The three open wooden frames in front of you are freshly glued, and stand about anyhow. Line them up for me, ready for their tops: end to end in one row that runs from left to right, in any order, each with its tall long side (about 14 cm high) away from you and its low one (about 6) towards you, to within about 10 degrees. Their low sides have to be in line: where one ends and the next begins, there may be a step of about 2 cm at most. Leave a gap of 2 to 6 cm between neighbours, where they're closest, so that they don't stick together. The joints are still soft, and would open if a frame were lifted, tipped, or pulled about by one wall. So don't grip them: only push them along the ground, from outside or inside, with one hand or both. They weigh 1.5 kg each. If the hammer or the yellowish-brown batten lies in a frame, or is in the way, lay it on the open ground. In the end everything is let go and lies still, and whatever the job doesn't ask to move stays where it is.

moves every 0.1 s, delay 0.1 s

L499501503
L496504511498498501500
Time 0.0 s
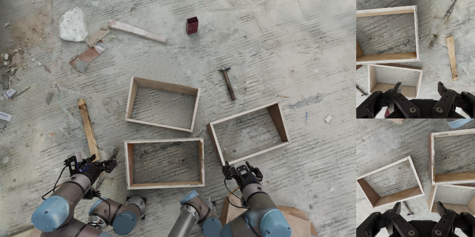C579 R567681235502588547400500504087 L415679240501589546400500502088

L490510524496497501500
L482519540494494502500
L471529555492492502500
L458542569490490502500
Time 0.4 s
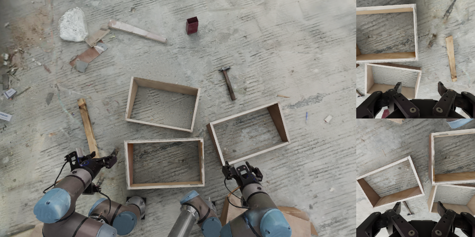C579 R567681235502588547400500504087 L413681245499590544400499500088

L442556579488488502500
L425572584486487501500
L437560565489490500500
L424574564488489499500
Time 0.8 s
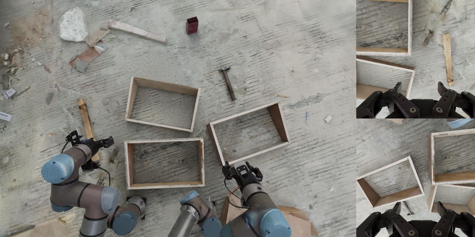C579 R567681235502588547400500504087 L401693263493594535400496491088

L411588559488488498500
L426573545490490498500
L411588542490489497500
L400601534489489496500
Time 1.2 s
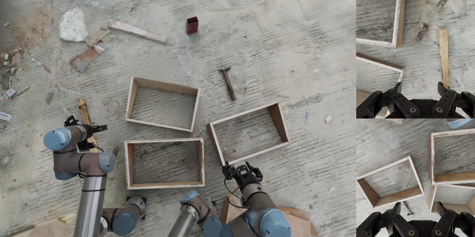C579 R567681235502588547400500504087 L383712277492597525402496482088

L418583524491491497500
L408596517491490496500
L405602508491490495500
L424582504493492496500
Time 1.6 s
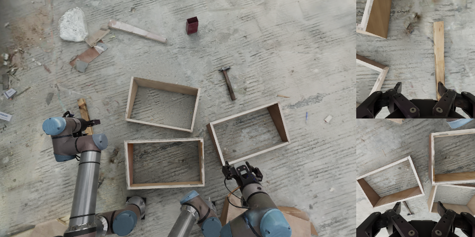C579 R567681235502588547400500504087 L362733284493598516403497474088

L422587497493492496500
L427584492494492496500
L433579488495493496500
L447565488496494496500
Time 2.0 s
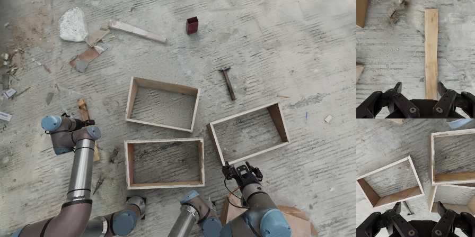C579 R567681235502588547400500504087 L345752284495599510405498468088

L464544491497496497500
L479527494498498498500
L489514497
L494507499
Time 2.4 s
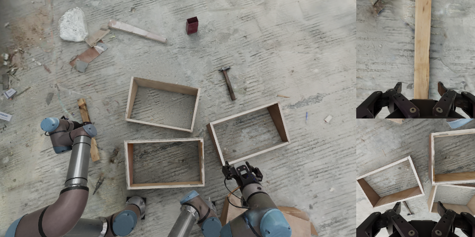C579 R567681235502588547400500504087 L332767281498600506407500464088

L497503500
L498502501
hold
hold
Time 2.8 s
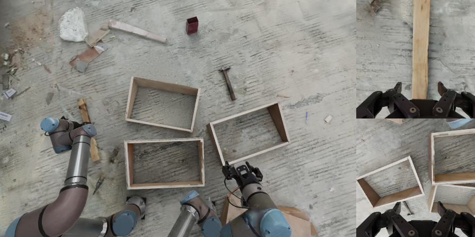C579 R567681235502588547400500504087 L331768281498600506407500464088

hold
hold
hold
L500503499500500500487
L500507499500500500487
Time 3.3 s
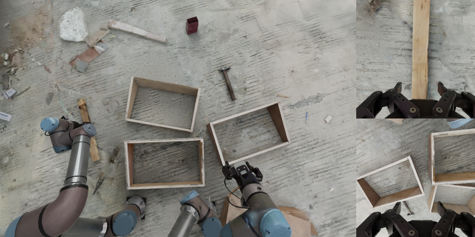C579 R567681235502588547400500504087 L331768281498600506407500464088

L500510498500500500487
L500513497
L500513497500500500491
L500512497
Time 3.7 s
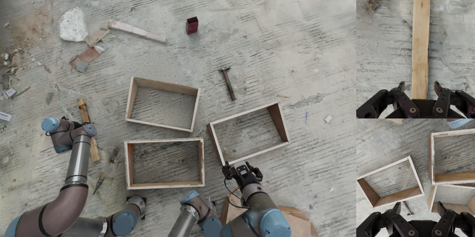C579 R567681235502588547400500504087 L331770281498600506407500464074

L500512497
L500511497
L500510497
L500509498
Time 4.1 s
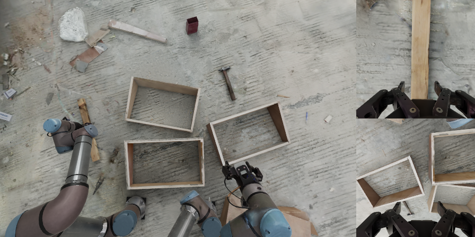C579 R567681235502588547400500504087 L331773281498600506407500464075

L500508498
L500507498
L500507498
L500506498
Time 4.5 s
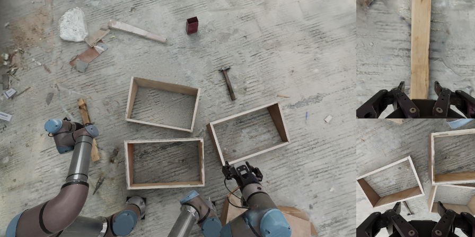C579 R567681235502588547400500504087 L331774281498600506407500464075

L500506498
L500505498
L500505498
L500505498
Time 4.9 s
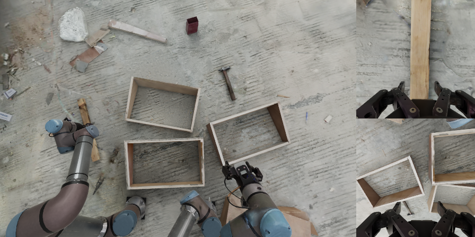C579 R567681235502588547400500504087 L331775281498600506407500464075

L501505498
L501505498
L501505498
L500505498
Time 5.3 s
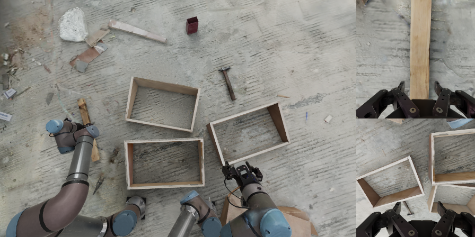C579 R567681235502588547400500504087 L331776280498600506407500464075

L500505498
L500505498
L500504499
L500503499
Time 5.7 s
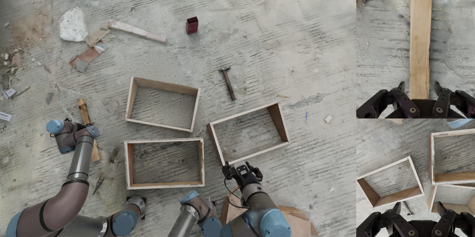C579 R567681235502588547400500504087 L331777280498600506407500464075

L501502499
hold
hold
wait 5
L500499500500501500460
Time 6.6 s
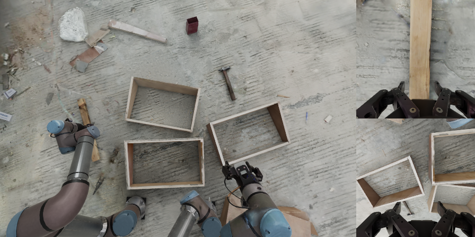C579 R567681235502588547400500504087 L331778280498600506407500464075

L500499500500501500460
L500499500500501500460
hold
L500499500500500500460
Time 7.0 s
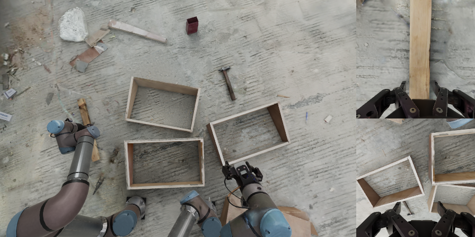C579 R567681235502588547400500504087 L331778280498600506407500464061

L500499501500500500460
L499499501500500500460
L499499501500500500460
L499499501500500500460
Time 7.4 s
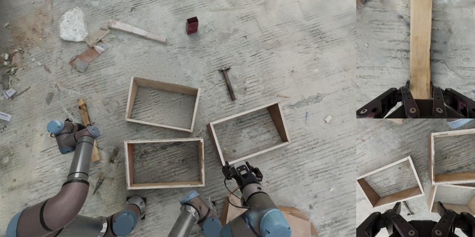C579 R567681235502588547400500504087 L331778280498600506406500465047

hold
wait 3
L500495499
L500489499
L500483499
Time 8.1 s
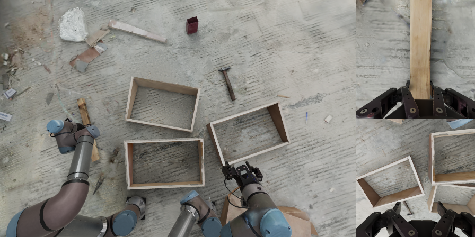C579 R567681235502588547400500504087 L331778280498600506406500465047

L500478500
L500476500
L500475500
L500474500
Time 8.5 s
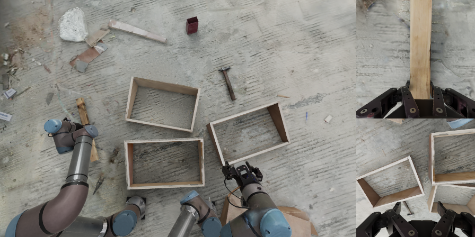C579 R567681235502588547400500504087 L331774280498600506406500465047

L500474500
L500474500
L500474500
L500475500
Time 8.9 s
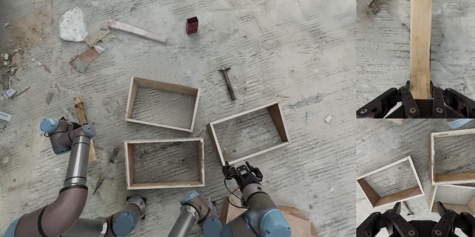C579 R567681235502588547400500504087 L331767280498600506406500465047

L500480500
L500486500
L500491500
L500495500
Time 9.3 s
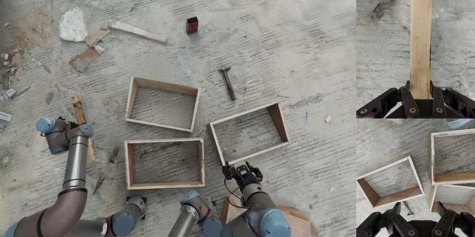C579 R567681235502588547400500504087 L331763280498600506406500465047

L500497500
hold
hold
hold
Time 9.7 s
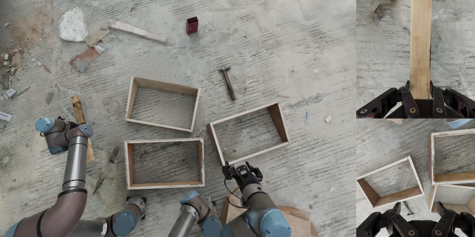C579 R567681235502588547400500504087 L331762280498600506406500465047

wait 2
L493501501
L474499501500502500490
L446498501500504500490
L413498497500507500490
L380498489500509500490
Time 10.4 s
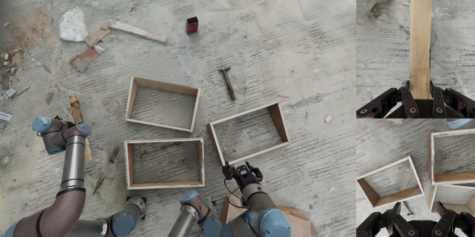C579 R567681235502588547400500504087 L325761280498600506406500466045

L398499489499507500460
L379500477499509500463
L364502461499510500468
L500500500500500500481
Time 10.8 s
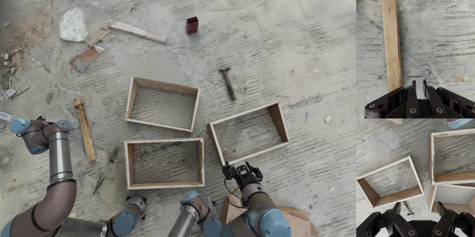C579 R567681235502588547400500504087 L299760278498600506404500472013

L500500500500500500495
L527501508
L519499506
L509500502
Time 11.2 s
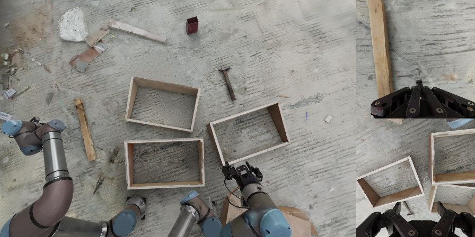C579 R567681235502588547400500504087 L293760277498600506404500474000

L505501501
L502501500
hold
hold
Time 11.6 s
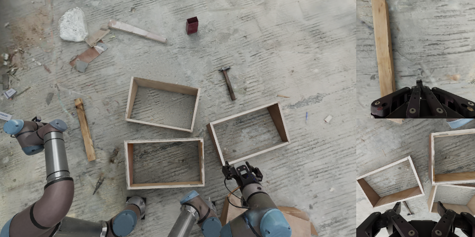C579 R567681235502588547400500504087 L295759277498600506404500473000

hold
hold
L505502500500500500540
L510504501500499500540
L516505502500499500540
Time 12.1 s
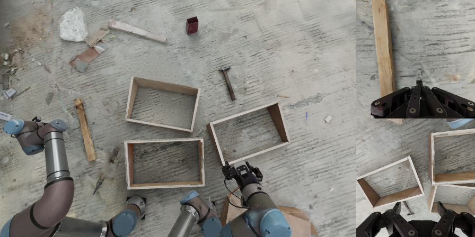C579 R567681235502588547400500504087 L295760277498600506404500473000

L521506503500498500540
L523506503500498500540
L524506503500498500540
L524506503500498500540
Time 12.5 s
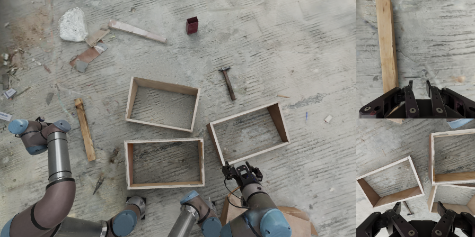C579 R567681235502588547400500504087 L300761278498600506404500472038

L524506503500499500537
L524506503500499500535
L524507503500499500525
L524507503500498500511
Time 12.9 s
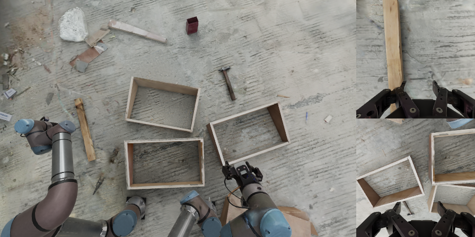C579 R567681235502588547400500504087 L304763278498600506404500471066

L524507503
L524507503
L524507503
L524507503501498500500
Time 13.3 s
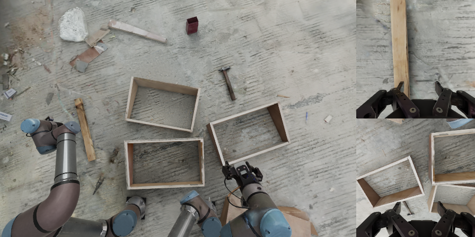C579 R567681235502588547400500504087 L311765279498600506405500470077

L524506503
L523508502
L523509502
L522510502
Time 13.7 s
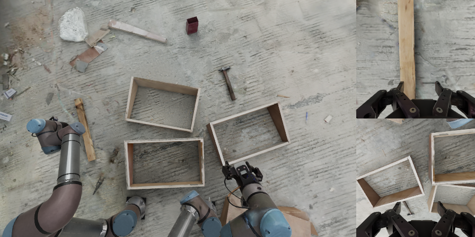C579 R567681235502588547400500504087 L316766280498600507405500469077

L517508502
L515509502
L513510502
L512511502
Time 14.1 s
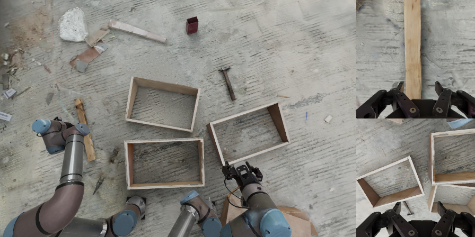C579 R567681235502588547400500504087 L321769280498600507405500468077

L512511502
L510510501
L507510501
L505511500
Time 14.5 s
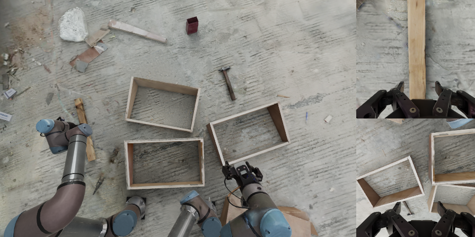C579 R567681235502588547400500504087 L323771280498600507405500468077

L503512500
L502512500
L502512500
L502511500
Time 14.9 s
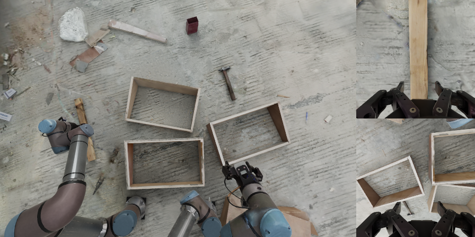C579 R567681235502588547400500504087 L324773281498600507405500468077

L502510500
L502509500
L501508500
L501508500
